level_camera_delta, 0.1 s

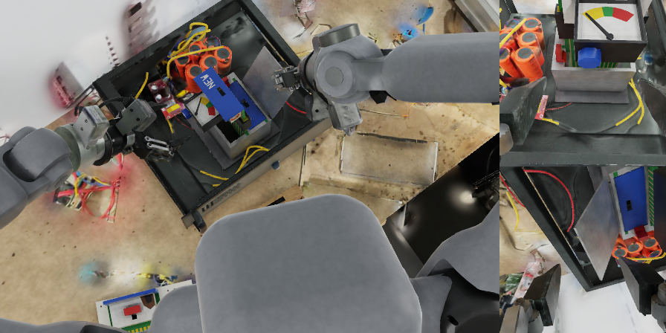R 78 1053 494, -20 89 40, -92 -4 -39, 56. L -139 1095 412, 62 64 46, 59 0 -81, 78. Camera 1293, 0 96 28, 100 0 0

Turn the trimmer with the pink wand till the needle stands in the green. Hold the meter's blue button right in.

R532515515499508501501 L498501500500500500501
